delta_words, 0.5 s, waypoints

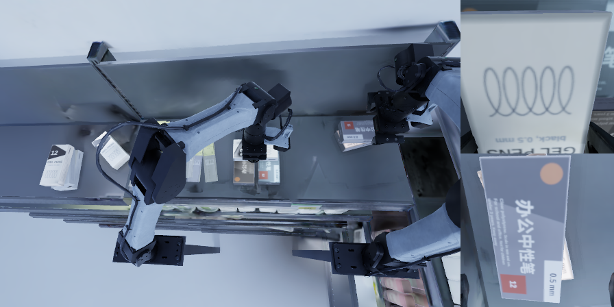R 348 605 324, 0 99 12, -4 12 -99, 97. L 7 655 288, -3 100 -2, -4 -2 -100, 70. Camera 710, -9 92 39, 99 10 0

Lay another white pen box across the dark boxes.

R right 0 open 1 L right 3 up 86 away 3 tipaway 1 tipright 1 open 1
